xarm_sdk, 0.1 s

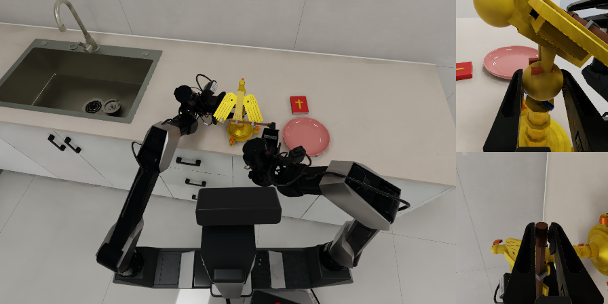R 336 -140 161, 95 -28 -16, -16 1 -99, 11. L 429 -44 129, -32 -94 8, -95 32 0, 36. Camera -115 -7 798, 50 1 -87, -2 -100 -2
right.set_servo_cartesian([335.9, -139.9, 161.2, -99.3, -1.9, -106.2])
right.set_gripper_position(86)
left.set_servo_cartesian([428.5, -43.8, 128.5, 1.7, -85.2, 69.6])
left.set_gripper_position(287)

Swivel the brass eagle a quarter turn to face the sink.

right.set_servo_cartesian([337.7, -131.1, 160.2, -99.5, -1.5, -105.7])
right.set_gripper_position(0)
left.set_servo_cartesian([428.6, -43.8, 128.5, 0.4, -85.2, 70.9])
left.set_gripper_position(0)
